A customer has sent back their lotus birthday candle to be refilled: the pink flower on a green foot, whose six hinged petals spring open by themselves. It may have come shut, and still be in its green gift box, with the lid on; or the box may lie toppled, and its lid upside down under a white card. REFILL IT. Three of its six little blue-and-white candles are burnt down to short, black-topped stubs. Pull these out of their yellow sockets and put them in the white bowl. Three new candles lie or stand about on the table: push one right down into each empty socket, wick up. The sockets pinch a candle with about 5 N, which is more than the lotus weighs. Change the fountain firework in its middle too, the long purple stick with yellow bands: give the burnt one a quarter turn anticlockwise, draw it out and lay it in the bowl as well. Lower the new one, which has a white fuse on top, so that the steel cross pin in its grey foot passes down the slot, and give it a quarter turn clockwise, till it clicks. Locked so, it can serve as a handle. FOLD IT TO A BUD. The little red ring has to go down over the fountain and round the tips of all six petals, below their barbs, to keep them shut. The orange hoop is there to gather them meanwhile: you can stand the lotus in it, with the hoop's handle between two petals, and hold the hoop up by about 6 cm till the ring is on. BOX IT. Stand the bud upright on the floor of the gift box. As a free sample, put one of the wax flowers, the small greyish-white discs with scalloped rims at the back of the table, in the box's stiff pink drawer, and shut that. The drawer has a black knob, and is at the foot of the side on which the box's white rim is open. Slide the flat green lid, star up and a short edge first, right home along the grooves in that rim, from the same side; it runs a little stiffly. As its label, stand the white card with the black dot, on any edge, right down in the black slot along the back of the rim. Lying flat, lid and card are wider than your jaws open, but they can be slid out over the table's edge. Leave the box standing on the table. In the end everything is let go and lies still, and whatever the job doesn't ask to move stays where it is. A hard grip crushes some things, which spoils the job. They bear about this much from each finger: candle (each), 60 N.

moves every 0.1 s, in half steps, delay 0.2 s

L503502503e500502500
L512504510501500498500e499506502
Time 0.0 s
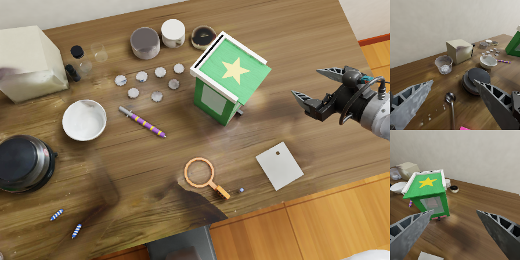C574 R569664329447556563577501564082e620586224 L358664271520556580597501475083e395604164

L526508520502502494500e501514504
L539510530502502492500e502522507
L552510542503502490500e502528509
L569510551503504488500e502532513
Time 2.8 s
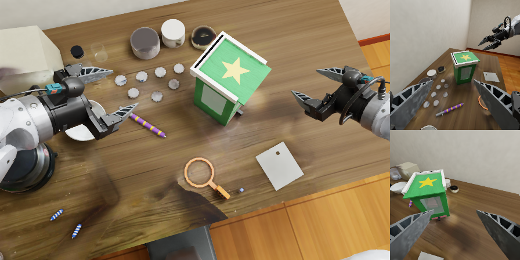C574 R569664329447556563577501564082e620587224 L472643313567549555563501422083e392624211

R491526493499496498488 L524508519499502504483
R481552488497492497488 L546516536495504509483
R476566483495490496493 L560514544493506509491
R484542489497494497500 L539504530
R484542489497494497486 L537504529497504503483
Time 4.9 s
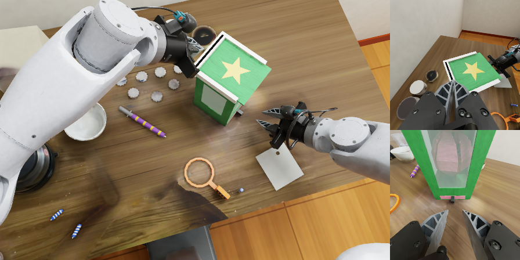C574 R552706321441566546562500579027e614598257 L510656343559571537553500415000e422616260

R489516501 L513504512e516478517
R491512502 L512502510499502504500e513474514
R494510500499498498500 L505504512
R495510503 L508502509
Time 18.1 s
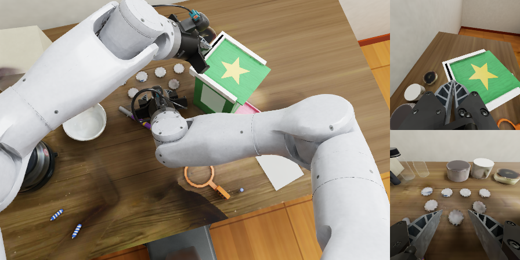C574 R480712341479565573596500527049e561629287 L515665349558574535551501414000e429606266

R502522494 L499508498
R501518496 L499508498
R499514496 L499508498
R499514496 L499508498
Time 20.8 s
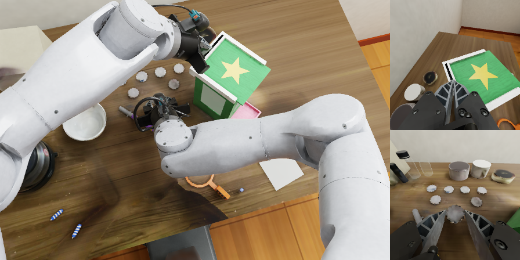C574 R482708333477564573595500531034e566628287 L515665349558574535551501414000e429606266

R528486475500494500490 L499508498
R542482464500490500490 L499508498
R555484453500488500490 L499508498
R536490475500492500490 L499508498
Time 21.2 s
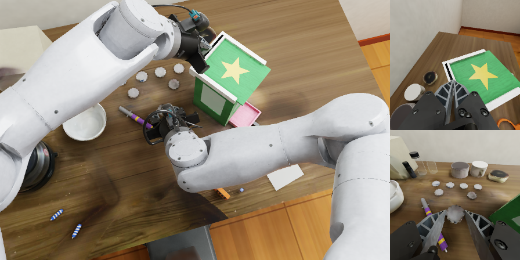C574 R488704324472564571593500537034e574624286 L515665349558574535551501414000e429606266

R538494476498492499490 L499508498
R547490468500488500490 L499508498
R564494460500488500490 L499508498
R542496479500494500490 L499508498
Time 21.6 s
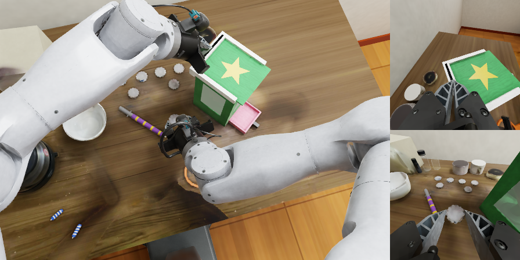C574 R496702316466565568590500544034e584620283 L515665349558574535551501414000e429606266

R545496482499494498490 L499508498
R549492473500486500490 L499508498
R568496467500486500490 L499508498
R548496485501494498490 L499508498
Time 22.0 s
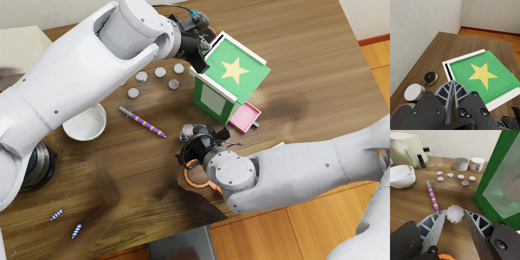C574 R505701310460565565585500552034e594615278 L515665349558574535551501414000e429606266

R551498496499494498490 L499508498
R558494494500484500490 L499508498
R580498496501486498490 L499508498
R553498503 L499508498
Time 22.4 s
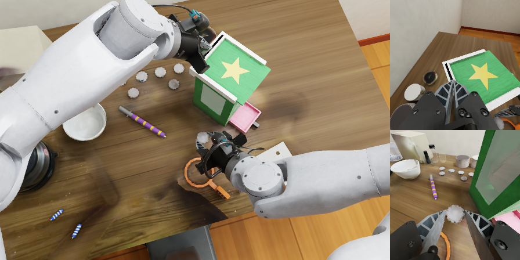C574 R514701305454566560580501560034e603609271 L515665349558574535551501414000e429606266

R552500521501494498490 L499508498
R556500529500486500490 L499508498
R578502541501488496490 L499508498
R548500528501494496490 L499508498
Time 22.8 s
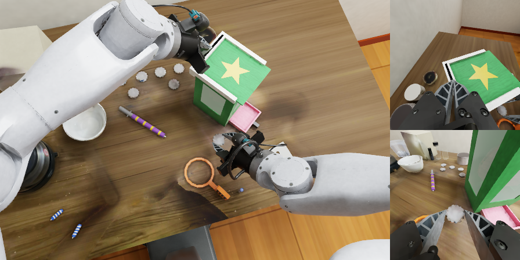C574 R525702305449566554574502568034e611602262 L515665349558574535551501414000e429606266

R543500539503494497490 L499508498
R543502546500488500490 L499508498
R560502561503490497490 L499508498
R538498542502494499490 L499508498
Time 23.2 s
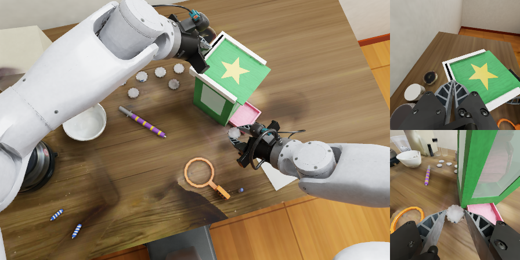C574 R535703310445568549568502574034e614598258 L515665349558574535551501414000e429606266

R530508542502494499490 L499508498
R530518548500490500490 L499508498
R530520554501490498490 L499508498
R517510536 L499508498
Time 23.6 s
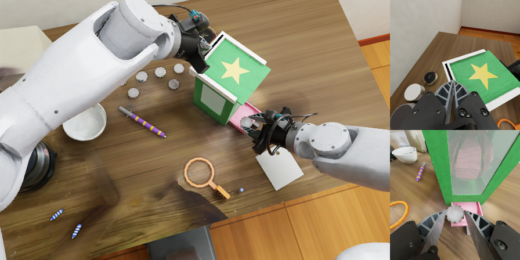C574 R543706318443568545563501578034e613598258 L515665349558574535551501414000e429606266

R496514520 L499508498
R486522513 L499508498
R485526508 L499508498
R488522505 L499508498
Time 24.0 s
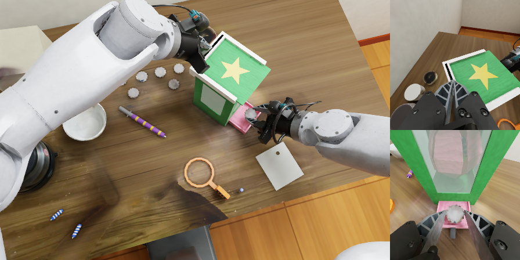C574 R546709324442569544561500580034e611600262 L515665349558574535551501414000e429606266

R493514504 L499508498
R495512503 L499508498
R497510503 L499508498
R497510503 L499508498
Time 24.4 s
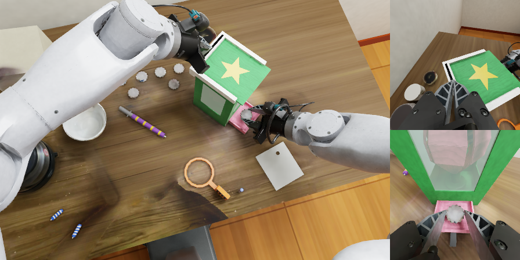C574 R544713325442569544560500580034e608603266 L515665349558574535551501414000e429606266

R497510503 L499508498
R497510503 L499508498
R498508501 L499508498
R498506501 L499508498
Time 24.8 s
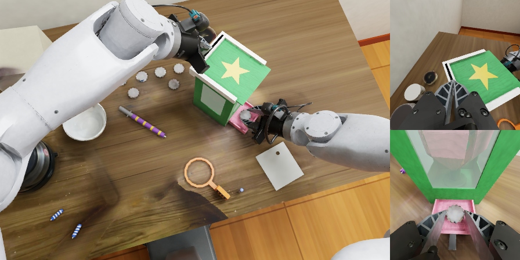C574 R544716326442569544560500580034e607604267 L515665349558574535551501414000e429606266

R498502501 L499508498
L499508498
L499508498
L499508498
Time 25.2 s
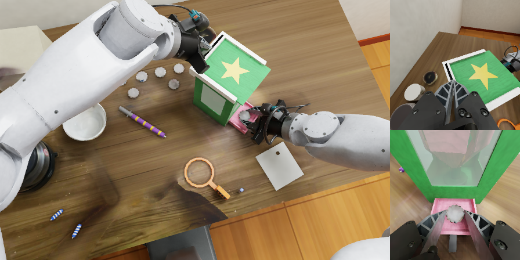C574 R544717326442569544560500580034e606605268 L515665349558574535551501414000e429606266

L499508498
L499508498
L499508498
L499508498
R499500502500500500514 L499508498
R499500502500500500509 L499508498
R499500502500500500506 L499508498
L499508498
L499508498
L499508498
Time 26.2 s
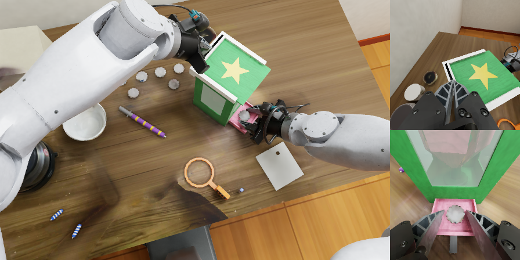C574 R543717326442569544560501580042e607605268 L515665349558574535551501414000e429606266

R523476484 L499508498
R547454466 L499508498
R560484463499502498494 L499508498
R558520465499502498494 L499508498
R537526473 L499508498
R498520499 L499508498
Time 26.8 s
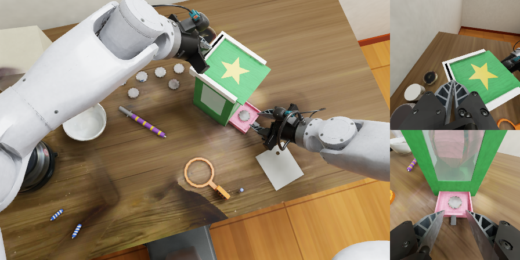C574 R551713320442569543560500580038e611601262 L515665349558574535551501414000e429606266

R463514527 L499508498
R465506519 L499508498
R468500518 L499508498
R466500524 L499508498
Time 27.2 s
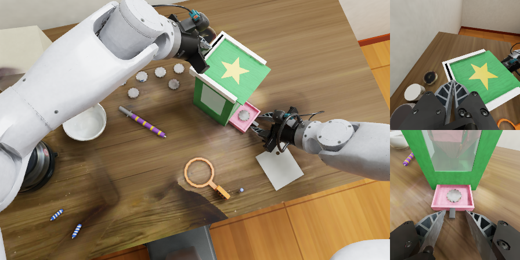C574 R551717321443570543560500580037e609603264 L515665349558574535551501414000e429606266

R461496526 L499508498
R475494516 L499508498
R480494513 L499508498
R479496515 L499508498
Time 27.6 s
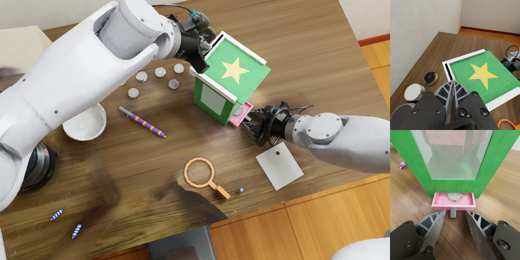C574 R546718324443570543560501580037e607605267 L515665349558574535551501414000e429606266

R479496517 L499508498
R482496513 L499508498
R485494510 L499508498
R487494509 L499508498
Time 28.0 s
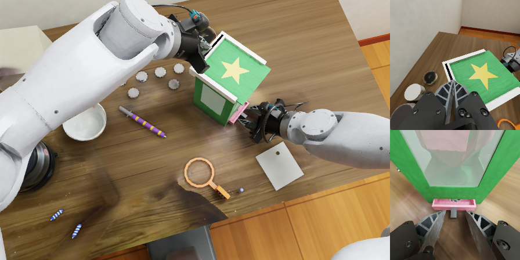C574 R543718327443570543560501580037e606605269 L515665349558574535551501414000e429606266

R487494511 L499508498
R485494510 L499508498
R485494510 L499508498
R487494509 L499508498
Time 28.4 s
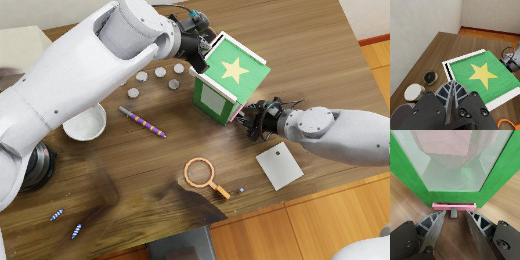C574 R541718328443570542560501580037e605606270 L515665349558574535551501414000e429606266

R492494506 L499508498
R495494505 L499508498
R495496505 L499508498
R495496505 L499508498
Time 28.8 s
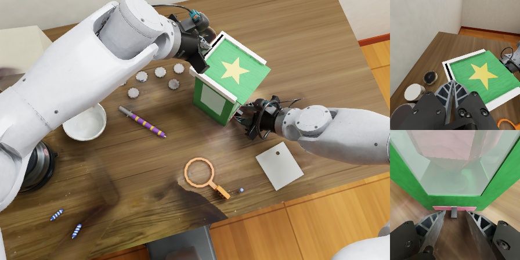C574 R540717329443570543560501580037e605606270 L515665349558574535551501414000e429606266

R495494503 L499508498
R497494503 L499508498
R497496503 L499508498
R497496503 L499508498
R497496503 L499508498
R497496503 L499508498
R497496503 L499508498
R497496503 L499508498
R497496503 L499508498
R497496503 L499508498
R498496501 L499508498
L499508496
L499508496
L499508496
R495498503 L499508498
R495498503 L499508498
R495500503 L499508498
R495500503 L499508496
R498500501 L499508496
L502508494
L502508494
L502508494
L502508494
L502508494
R520490483 L502508494
R543480467 L502508494
R552486465 L502508494
R538484478512498493500 L502508494
R520472487528490489500 L502508494
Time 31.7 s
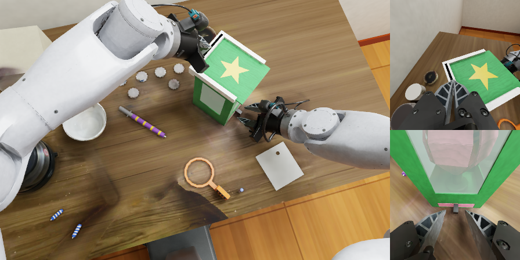C574 R543714326441569543559500580037e607604267 L515665349558574536552501414000e429606266

R516468488532488490500 L502508494
R516470488532490490500 L502508494
R516472488532490488500 L502508494
R515472485530488490500 L502508494
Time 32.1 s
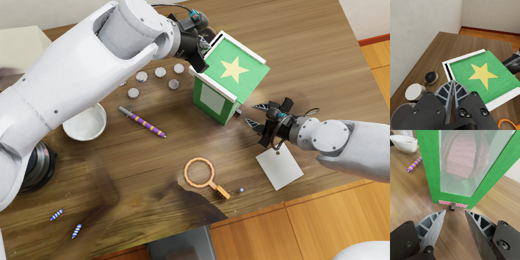C574 R546707325442562553552479583037e611600261 L515665349558574536552501414000e429606266

R516472486530490490495 L502508494
R518472487532490488495 L502508494
R517474484531488488500 L502508494
R516474486530490490500 L502508494
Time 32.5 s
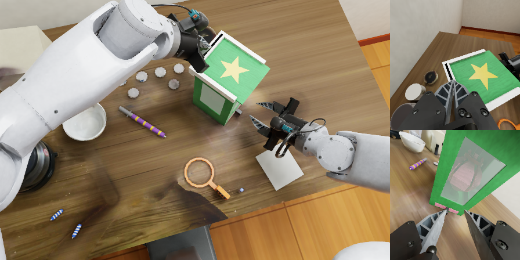C574 R547699324440551562542454578034e614598257 L515665349558574536552501414000e429606266

R516472488532490490500 L502508494
R515474485531488488500 L502508494
R516474486531490488500 L502508494
R516474488532490490500 L502508494
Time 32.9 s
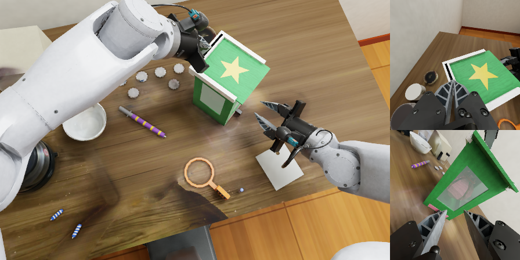C574 R549691322437538567531433567032e615597254 L515665349558574536552501414000e429606266

R516474488532488490495 L502508494
R517476490531490488494 L502508494
R519474491531490486500 L502508494
R518472488532490488500 L502508494
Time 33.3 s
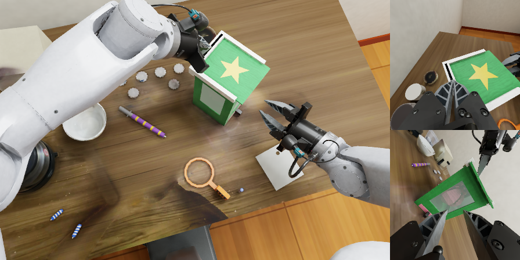C574 R550683321432524569521416550029e616596252 L515665349558574536552501414000e429606266

R517472490532490488500 L502508494
R515476490532488488500 L502508494
R514472496534490489500 L502508494
R507474496533490487500 L502508494
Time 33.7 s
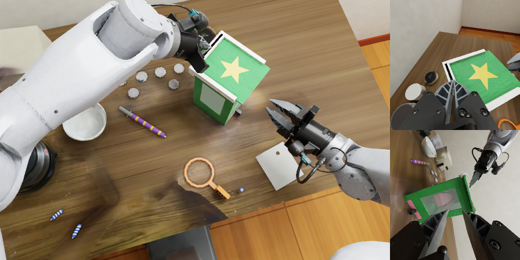C574 R551675319427512567510405528027e616596251 L515665349558574536552501414000e429606266

R497482503523492492495 L502508494
R495490511514496496495 L502508494
R490494507509496496500 L502508494
R492496506507498496500 L502508494
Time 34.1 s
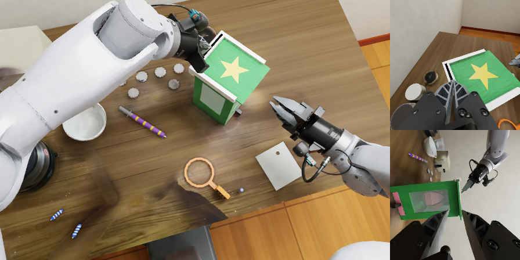C574 R551670320423503564503400508024e616596252 L515665349558574536552501414000e429606266

R496498507505500497500 L502508494
R496498505505498497500 L502508494
R497498503505498497500 L502508494
R497498503505500497500 L502508494
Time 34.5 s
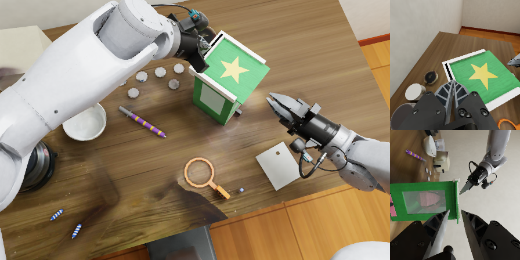C574 R549668321422501562502400504023e616596253 L515665349558574536552501414000e429606266

R497498503505500497500 L502508494
L502508494
L502508494
R502504499 L502508494
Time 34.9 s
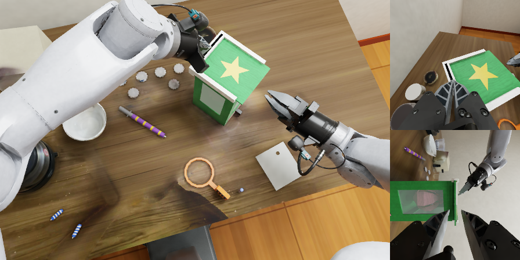C574 R548667322421500561501400500023e616597253 L515665349558574536552501414000e429606266

R502504499 L502508494
R502504499 L502508494
R502504499 L502508494
R503504497 L502508494
R503502497 L502508494
L502508494
L502508494
L502508494
L502508494
R487502509 L502508494
R476502518 L502510494
R472496519 L502510494
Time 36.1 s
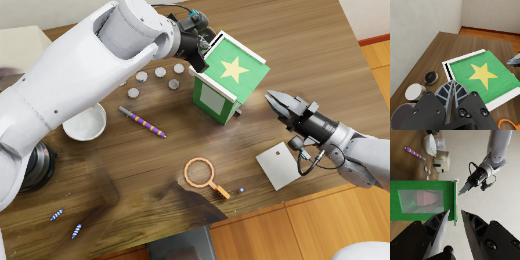C574 R548668323421500562500400500023e615597254 L515665349558574536552501414000e429606266

R477496516 L500510494
R484498514500498500490 L500510494
R486498513501498498490 L502510494
R488498511501500498495 L502510494
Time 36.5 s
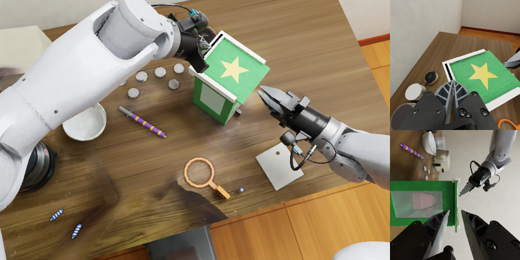C574 R543668325421500561500400500020e614598256 L515665349558574536552501414000e429606266

R489496509 L502510494
R490498507 L500510494
R491498508 L500510494
R491498510 L502510494
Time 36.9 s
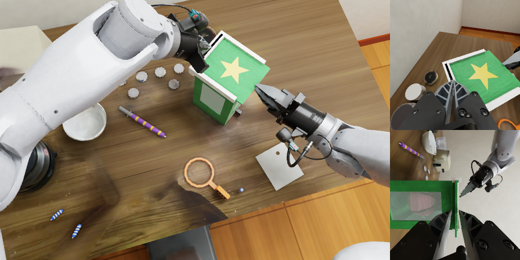C574 R541668327421501561499400501013e614598257 L515665349558574536552501414000e429606266

R493498509 L502510494
R496498505502500501487 L502510494
R499500502502500501487 L500510494
L500510494
